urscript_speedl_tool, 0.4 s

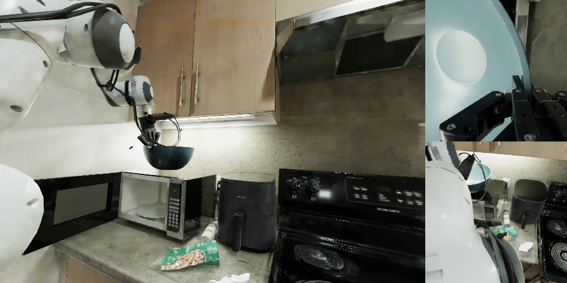R -302 -15 851, 13 95 27, -41 30 -86, 6. Camera 391, 0 -8 100, 100 -4 0

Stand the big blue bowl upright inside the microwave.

speedl(in_tool([-0.001, 0.008, -0.003, 0.00, 0.00, 0.00]), a=5)
rq_move(255)
